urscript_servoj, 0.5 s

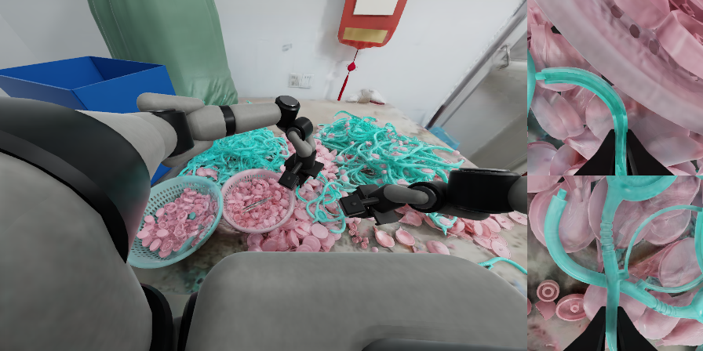R joints -97 88 -115 -130 4 10 -39, 305 -207 44, 18 25 -95, 95 20 23, 7. L joints -67 15 -65 -86 -33 -68 -74, 410 -68 56, -4 -5 -100, 61 79 -7, 7. Torso joints 398. Base. Camera 63 59 453, 70 -1 -72, 0 -100 1
servoj([-1.6901, 1.5364, -2.0044, -2.2654, 0.0616, 0.1810, -0.6777]) # right
rq_move(235) # right
servoj([-1.1712, 0.2662, -1.1330, -1.4946, -0.5744, -1.1827, -1.2832]) # left
rq_move(236) # left
set_torso([0.398])
set_base([0.000, 0.000, 0.0000])

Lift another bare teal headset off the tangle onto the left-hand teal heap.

servoj([-1.6905, 1.5374, -2.0037, -2.2667, 0.0615, 0.1805, -0.6790]) # right
rq_move(247) # right
servoj([-1.1715, 0.2716, -1.1313, -1.5008, -0.5779, -1.1825, -1.2805]) # left
rq_move(248) # left
set_base([0.000, 0.000, 0.0002])
